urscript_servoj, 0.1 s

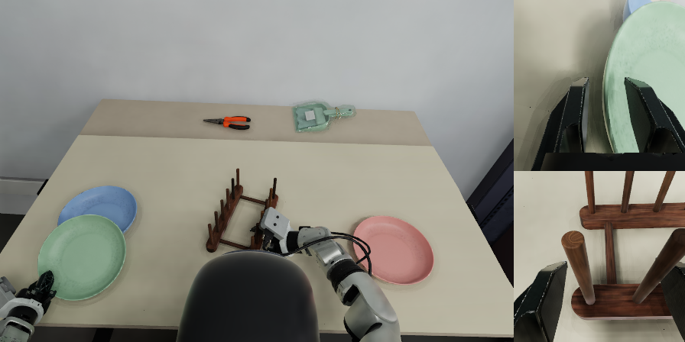R joints -61 -25 47 46 35 4 49, 369 24 45, 21 88 -43, 97 -24 0, 63. L joints -8 40 56 31 -41 42 -30, 252 461 28, 91 22 -36, 40 -69 60, 26. Camera -66 2 731, 70 2 -72, 6 -100 3
servoj([-1.0584, -0.4436, 0.8238, 0.7955, 0.6046, 0.0780, 0.8562]) # right
rq_move(78) # right
servoj([-0.1460, 0.7046, 0.9856, 0.5377, -0.7194, 0.7272, -0.5164]) # left
rq_move(183) # left

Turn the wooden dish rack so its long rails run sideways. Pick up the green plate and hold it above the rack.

servoj([-1.0668, -0.4369, 0.8255, 0.8190, 0.6035, 0.0662, 0.8707]) # right
rq_move(196) # right
servoj([-0.1456, 0.7071, 0.9841, 0.5315, -0.7178, 0.7347, -0.5084]) # left
rq_move(255) # left
